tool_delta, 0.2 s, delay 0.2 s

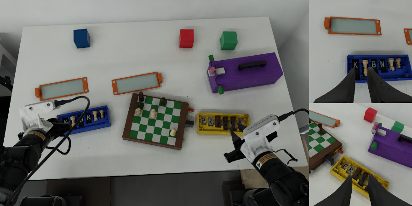R 227 705 198, -26 58 77, 88 -18 43, 21. L -301 734 230, -3 77 63, 98 -10 17, 16. Camera 853, 0 93 37, 100 0 0

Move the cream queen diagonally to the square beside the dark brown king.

R517472513524491478499 L491511554507469497499
